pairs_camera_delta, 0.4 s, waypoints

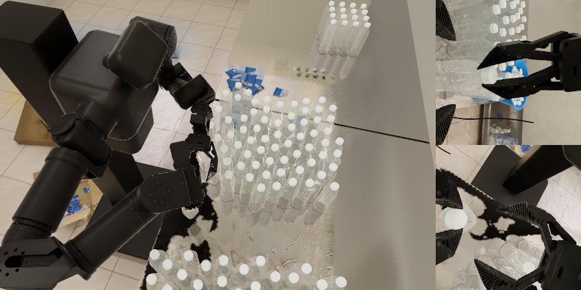R -95 151 924, -11 20 97, 96 -22 16, 29. L -84 128 966, -15 96 -22, -99 -13 8, 86. Camera 1148, 0 -55 -84

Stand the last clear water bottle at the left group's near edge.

R: position x=+12 y=-59 z=-1 rotation rx=-0.7 ry=+0.5 rz=-0.8 grip=-29 | L: position x=+0 y=+0 z=+0 rotation rx=+0.1 ry=+0.0 rz=-0.1 grip=-1
